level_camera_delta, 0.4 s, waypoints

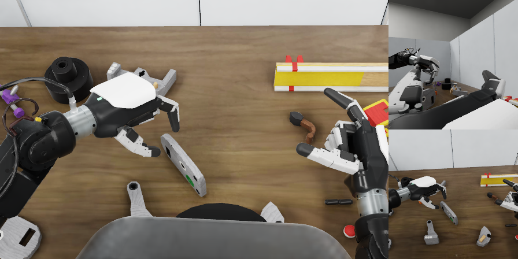R 160 712 449, -80 -40 44, 47 4 88, 105, tips -4 73 185, -4 199 180, -14 122 115, -33 124 111, -52 127 109. L -95 759 451, 54 82 -21, 64 -23 74, 38, tips 9 112 182, 8 170 177, 17 123 114, 36 124 110, 55 127 108. Camera 864, -5 85 52, 100 6 0

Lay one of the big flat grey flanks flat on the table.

L519518499508519536498t500500500i500500500
